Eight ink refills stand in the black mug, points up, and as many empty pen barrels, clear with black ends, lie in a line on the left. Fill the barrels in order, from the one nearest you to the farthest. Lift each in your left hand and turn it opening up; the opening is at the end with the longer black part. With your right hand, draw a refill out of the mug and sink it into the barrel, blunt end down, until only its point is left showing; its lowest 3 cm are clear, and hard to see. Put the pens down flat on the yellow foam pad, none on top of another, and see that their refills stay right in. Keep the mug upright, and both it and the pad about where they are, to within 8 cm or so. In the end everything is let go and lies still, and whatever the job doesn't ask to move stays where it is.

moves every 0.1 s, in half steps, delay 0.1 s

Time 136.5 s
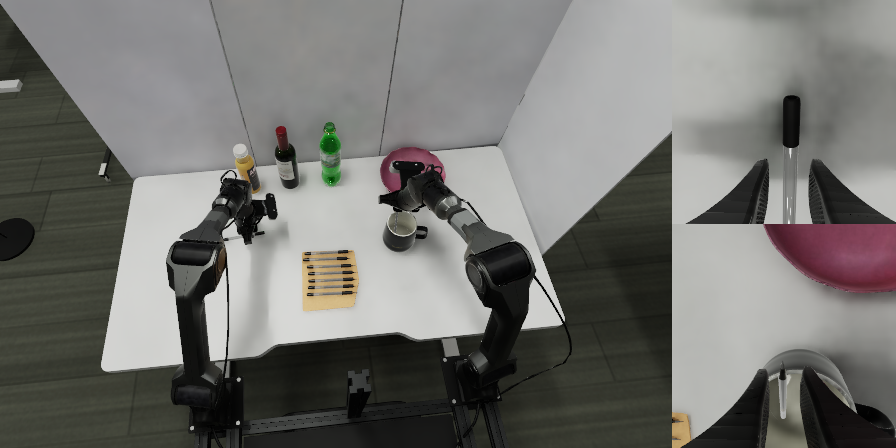C561 R539734395488593536599512503017 L433759389493600503519504402021

hold
hold
hold
hold
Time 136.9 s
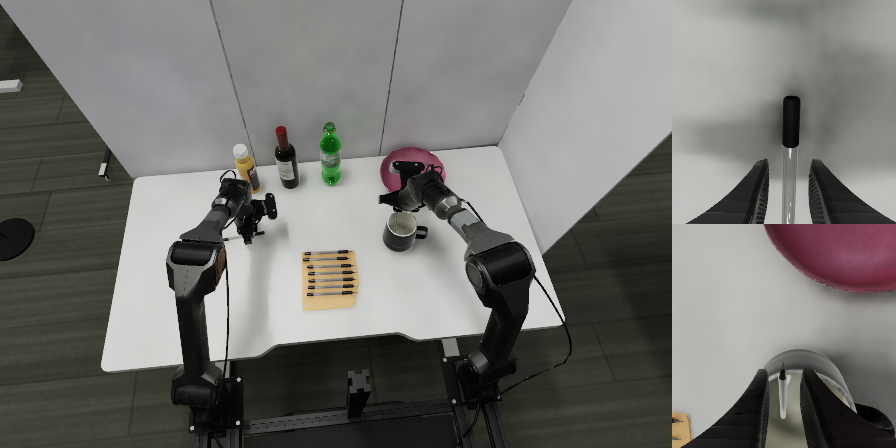C561 R539734395488593536599512503017 L433759389494600503520504402021

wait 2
R498504502502510498500 L500508500
R498510504502520496500 L498516500
R498514506502530496500 L498520500
R495516508502532494500 L500520500
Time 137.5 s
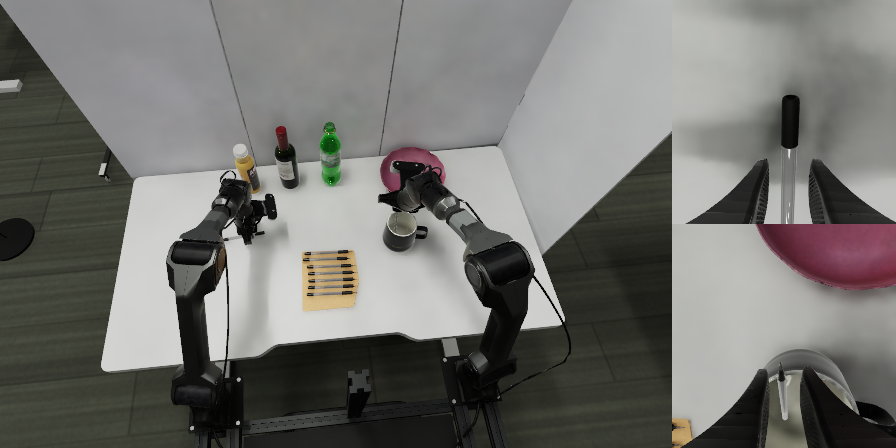C561 R539735396491593536599511496017 L433760389494600502520503402021

R497520512502522494500 L500520500
R499522514502512496500 L500522498
R499516510 L500522496
R497506508 L500520496
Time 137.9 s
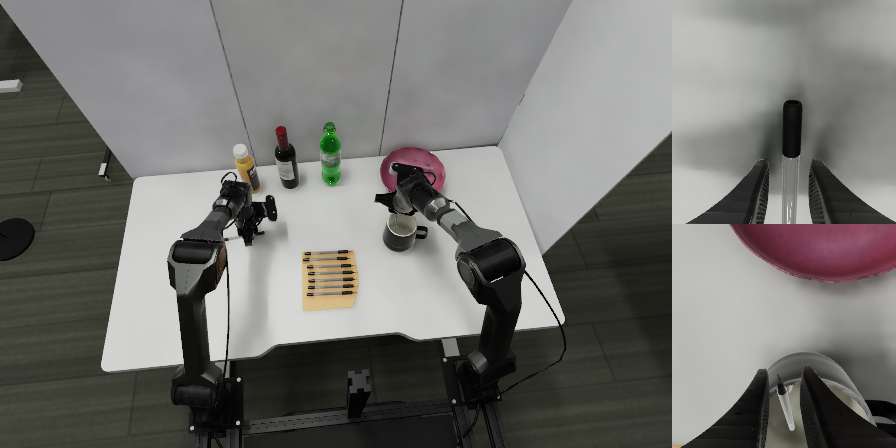C561 R539739396498593536598508484017 L433762389494600502520503402021

R497498510504500500484 L500514498500500502479
R497496510506500500484 L500512498500500502479
R497496510506500500495 L500512496498500502491
R497496508 L499512494498502502493
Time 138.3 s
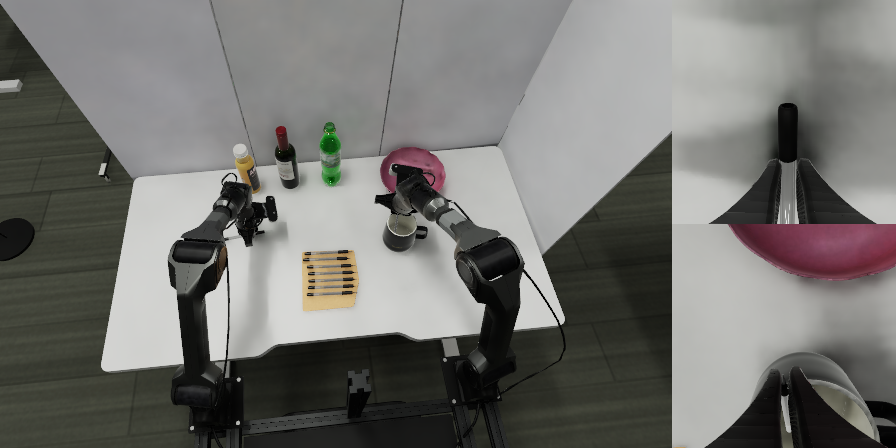C561 R539739396498593536598508484004 L433763389494600503520504402008

R495496508 L498512496498502502493
R496498504 L500512496500502502493
R498494506 L500504496
R499490508 L498496496500498500493
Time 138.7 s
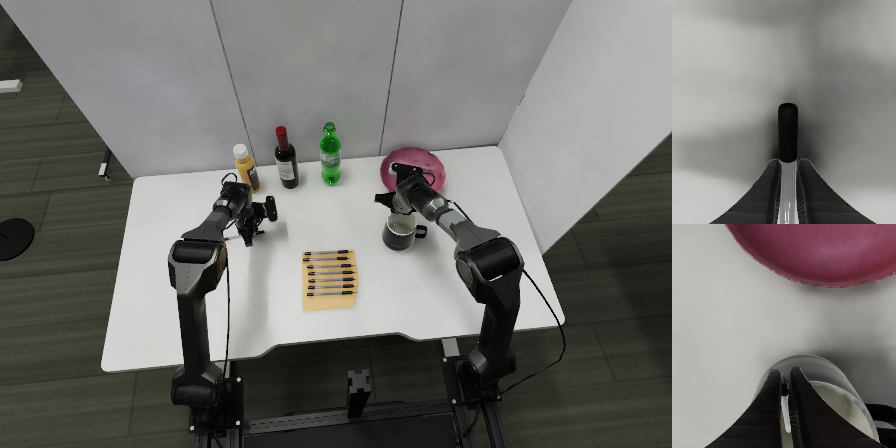C561 R539739397498593538598508484004 L433763389494600503520504402008

R504474518 L505468492514488499493
R508460529 L511440489528476498493
R509436531502498500497 L536408479551460488493
R512418529504500502497 L562382479572450480493
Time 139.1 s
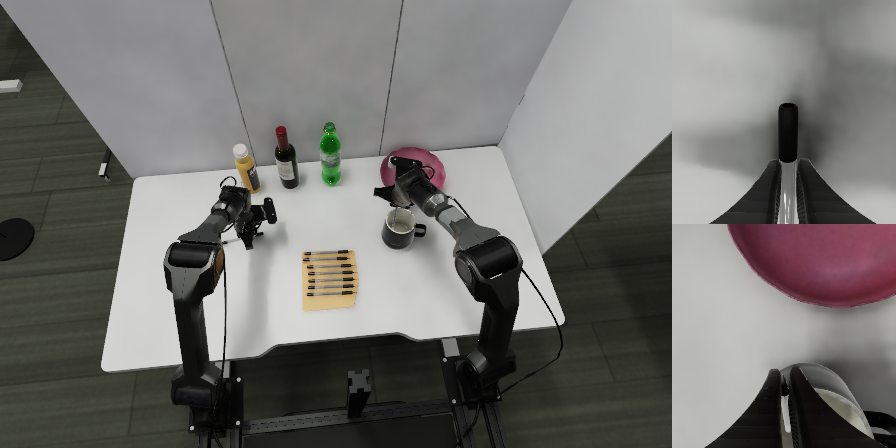C561 R538734401498591540598509485004 L433760386493599508529510405008

R501394514511494509497 L593384468578446458493
R488374499517490513497 L614392459577448442493
R464362477520470520497 L625408448565456423493
R445358463522454526497 L631418443556462410493
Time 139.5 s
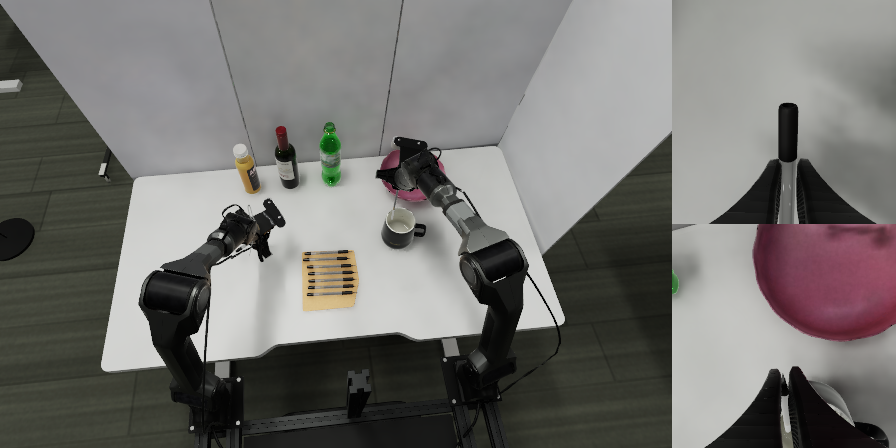C561 R537715405490586550598516492004 L449743377507587549562534430008

R422370443520434528497 L608432457543470419493
R441416457512450519497 L583446469526478430493
R468456473507472511497 L553458484514490451493
R457452464509462515497 L575454466511492435493
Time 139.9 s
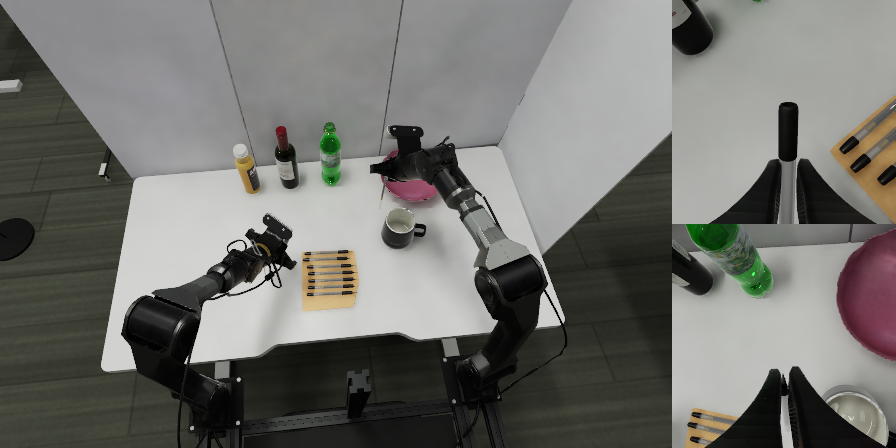C561 R527700400467579551594527520004 L462738371527572564580520444008

R425438442516440521497 L605452447503496414493
R394424419524418528497 L624446436497496395493
R377432407530412531497 L623440442485498390493
R370448403531412533497 L619438444479504394493
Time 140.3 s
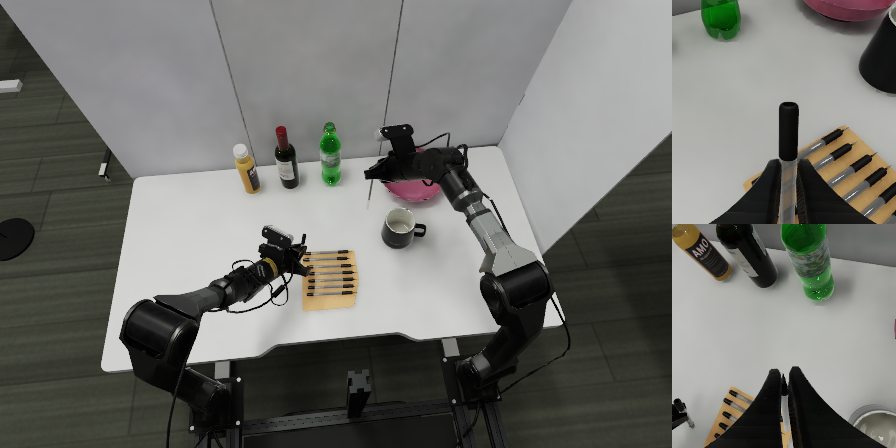C561 R516691393444570545580533550004 L477733363552555565584483448008

R374466403527420532497 L598446456479510416493
R383476410525430532497 L577450466483510434493
R415484435518450524497 L546460482491508461493
R442494455511466517497 L523470492498506478493
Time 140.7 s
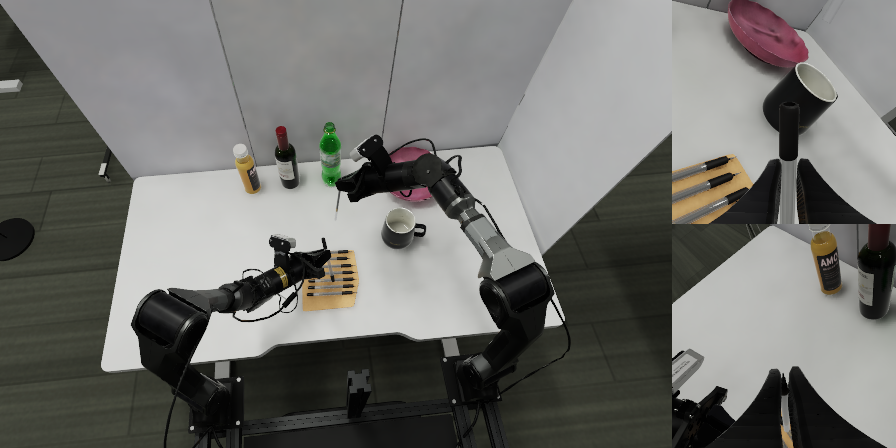C561 R494685378417551523543532584004 L493727357574533558564441452008

R470502473503482510497 L508478501503504490493
R485504483500490506497 L504480504504502494493
R493502487498494504497 L501480506504502496493
R495500490498496504497 L499478508504500496493
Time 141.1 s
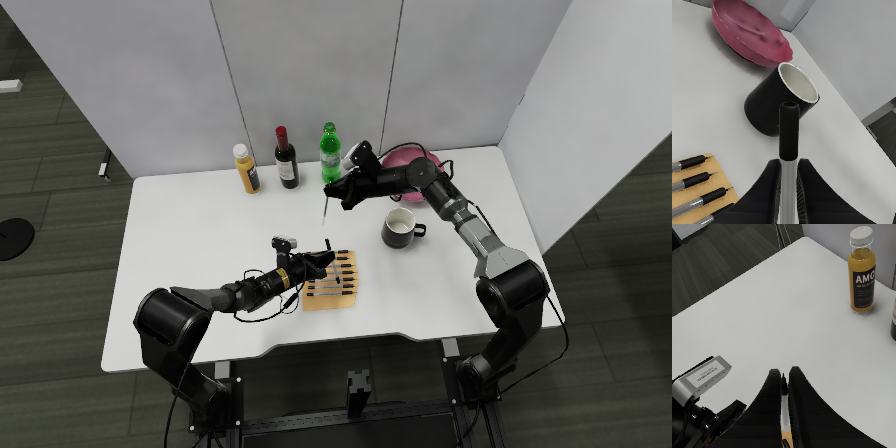C561 R491686376414548519537531587004 L494726356576532557562439451008

R495500490 L501478508504500496493
R495500490 L501478508504500496493
R497500492 L501478508506500497493
R499500494 L501480506506500497493
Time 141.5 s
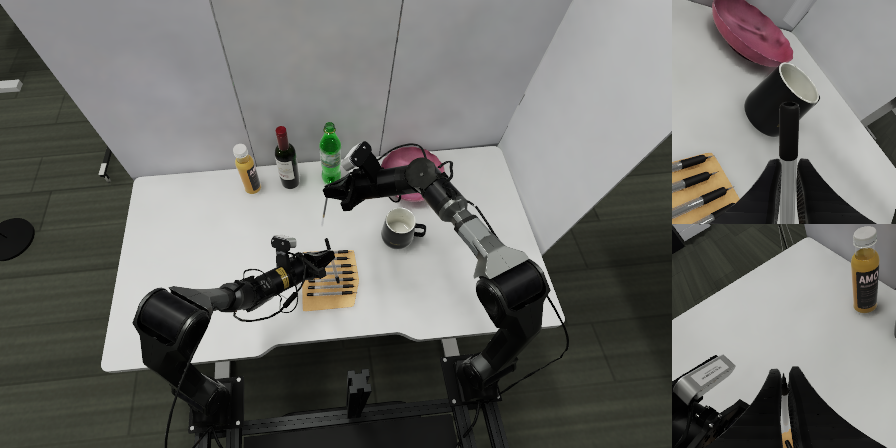C561 R491686376414547518536532588004 L494726356576532556562438451008

R498500496 L501478506506500497493
R500498496 L502480504506500497493
L502484504
L502490502
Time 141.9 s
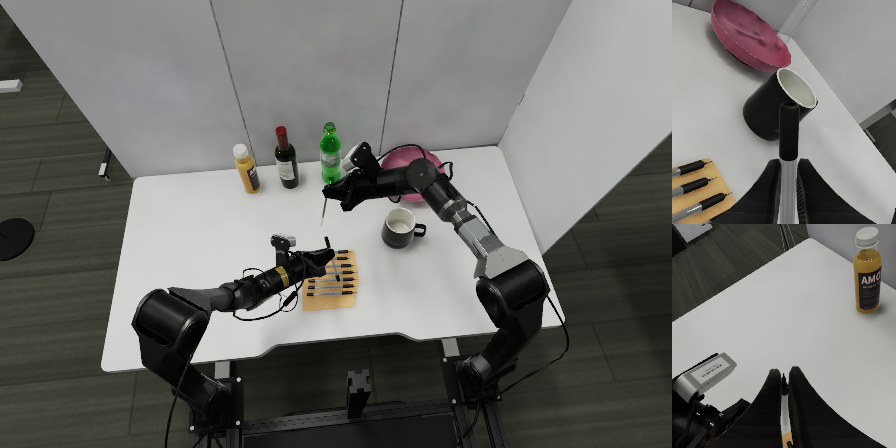C561 R491686375413547518536532588004 L494725356576531557562439451008

L502494502
L500496500
hold
hold
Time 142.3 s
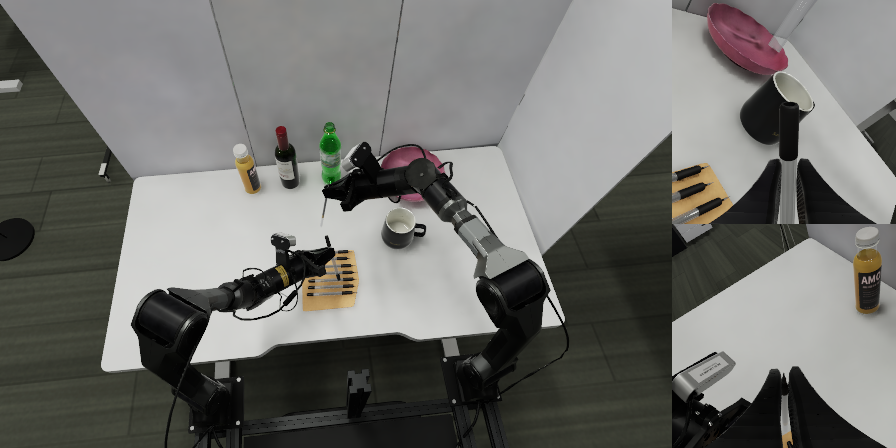C561 R491686375413547518536532588004 L494724357577530557561439450008

hold
hold
L495498508502502504493
L489496513505504506493
L489496513505502506493
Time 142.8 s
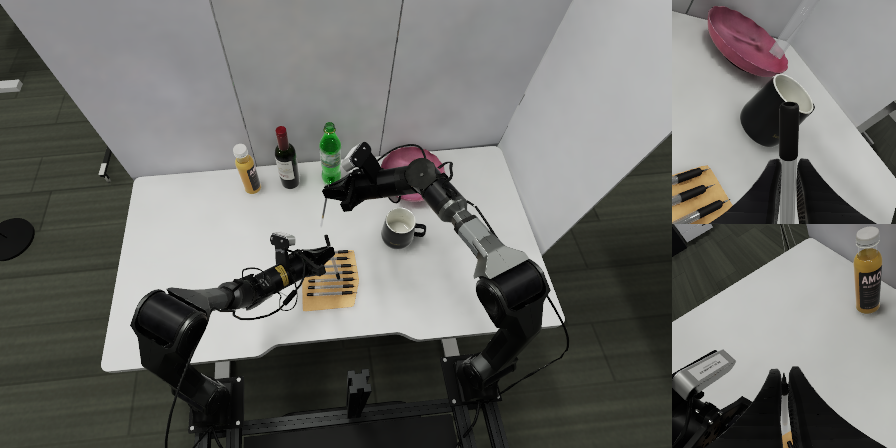C561 R491686375413547518536532588004 L493723357577529557561440449008

L491498509501502506493
L494500505
L494502505
L496502506
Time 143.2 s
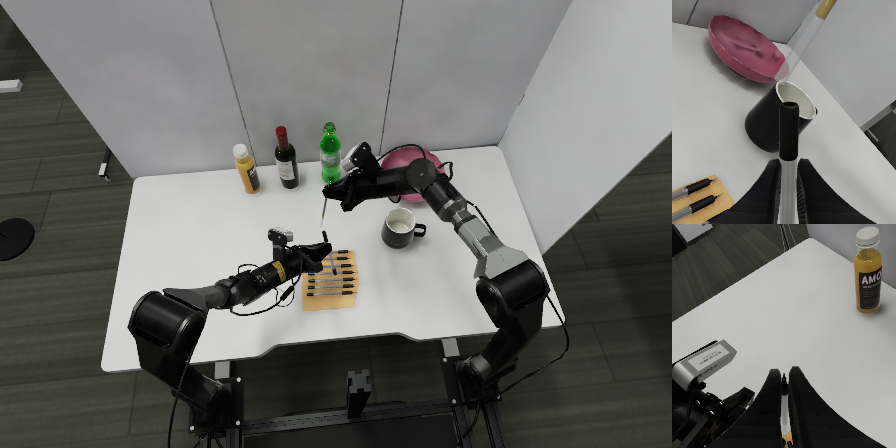C561 R491686375413547518536532588004 L492722359577529557562442446008

L494502505
L496502504
L498504504
L498504502
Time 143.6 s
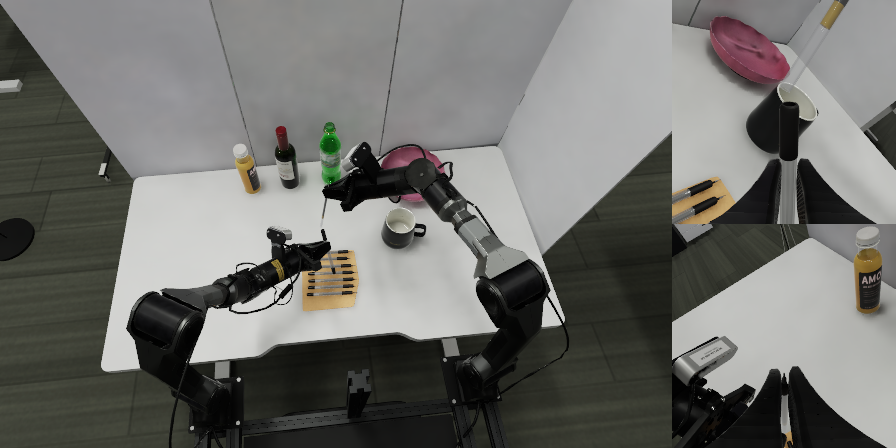C561 R491686375413547518536532588004 L491722360577529557562442446008

L498504502
L498506500
L500506500
L500504500
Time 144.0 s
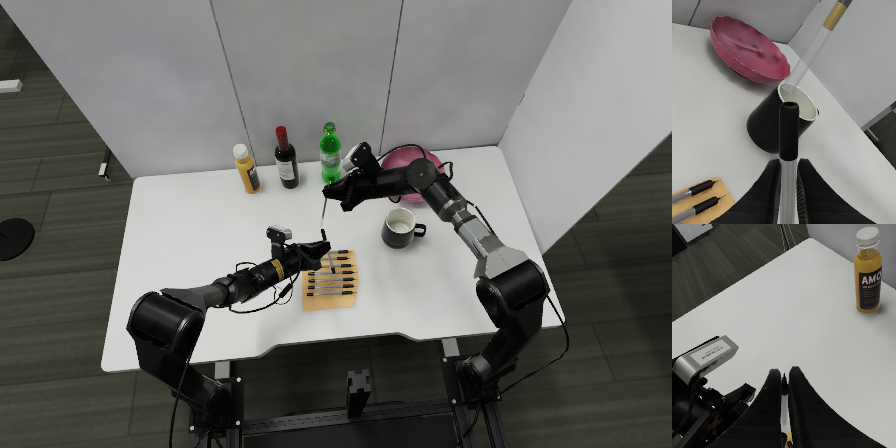C561 R491686375413547518536532588004 L491722360577530557562442447008

hold
hold
hold
hold
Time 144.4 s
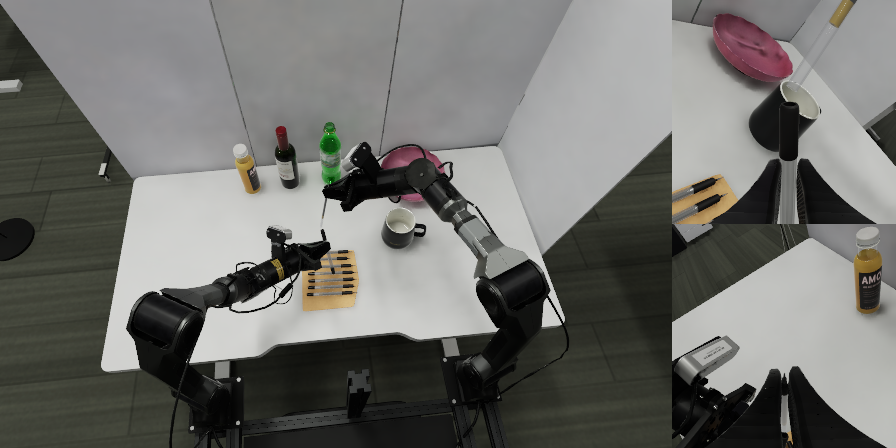C561 R491686375413547518536532588004 L491722360576531557562442447008

L500496500
L498494500
L498492502
L498494502
L498494504
L496494506
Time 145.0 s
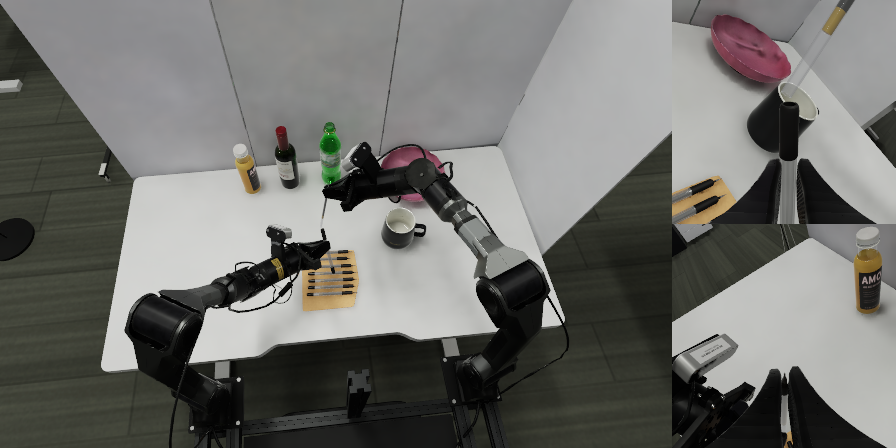C561 R491686375413547518536532588004 L491721360577530557562442447008

L495492508
L495492508
L498492506
L497492508
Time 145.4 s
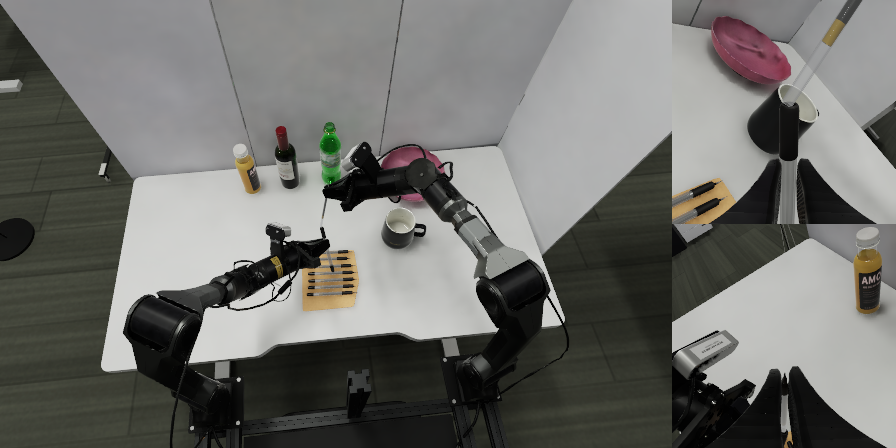C561 R491686375413547518536532588004 L491720361577531556562442447008

L495492508
L495492508
L495492508
L497492508
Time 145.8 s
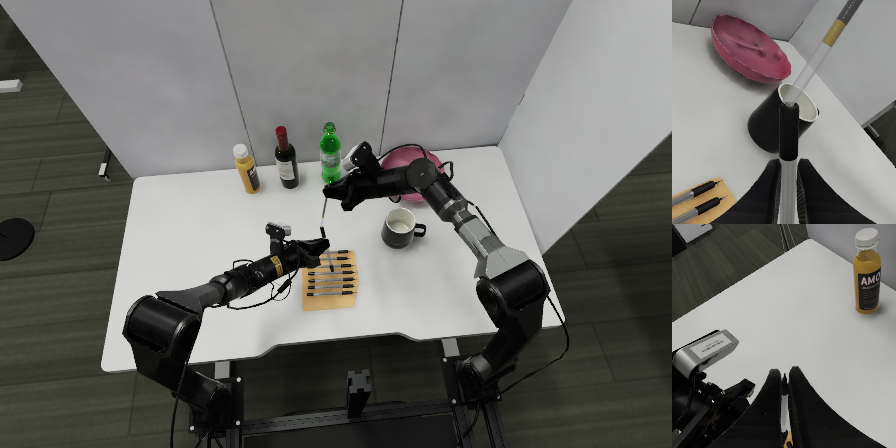C561 R491685375413547518536532588004 L491720361577531556562443447008

L497492508
L497492508
L498494506
L498494506
R498504498 L498496504
R498504498 L498496504
R498504498
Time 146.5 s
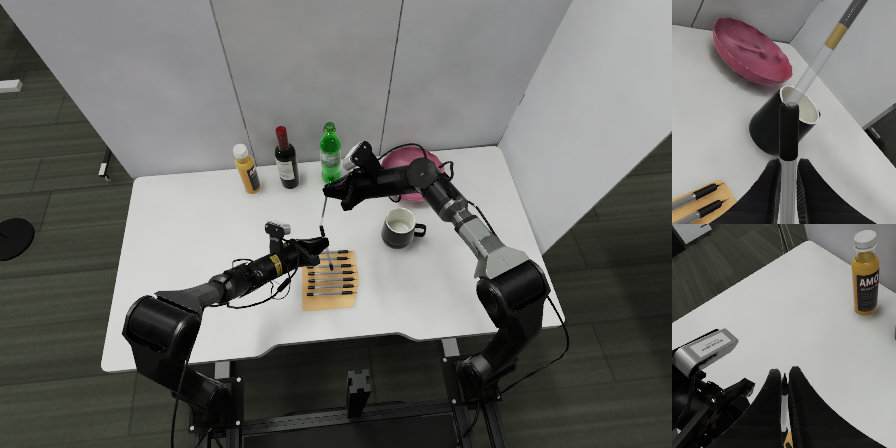C561 R491685376413546519536532588004 L490719362576531556562443447008

R498504498
R498504498
R498504498
R500504498
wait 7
L494504503513506511493
L489506509524510522493
L485508513534514531493
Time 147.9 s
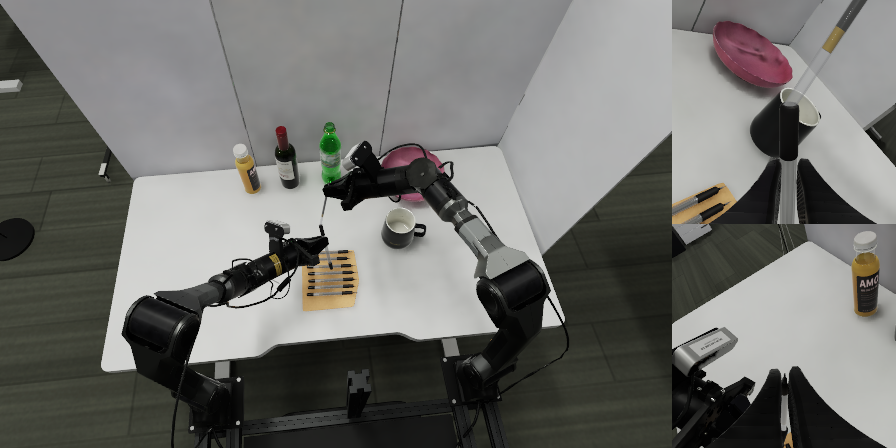C561 R491685376413546519536532588004 L490719362576531557563446445008

L483510517537516535493
L482508519537516535493
L482508521537516535493
L484506519533514533493
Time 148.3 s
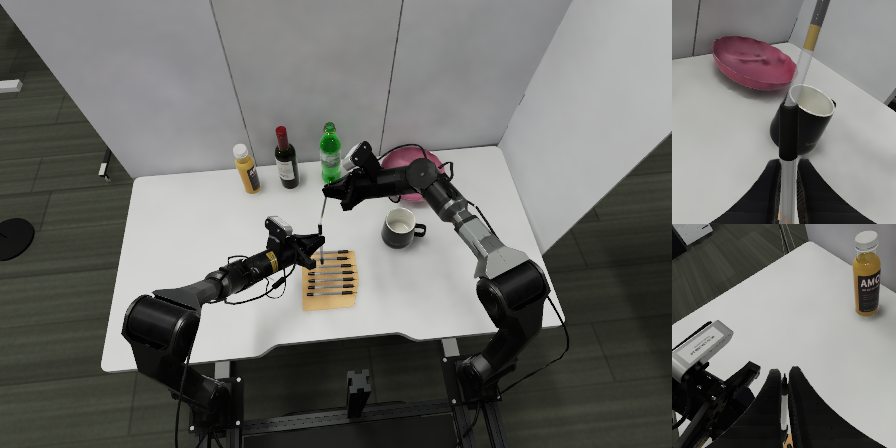C561 R491685376413546519536532588004 L487720364576532556564474428008

L485506517529512533493
R498510498 L489506513518506522493
R496520496 L491510509509502515493
R493546487 L494510505501498508493
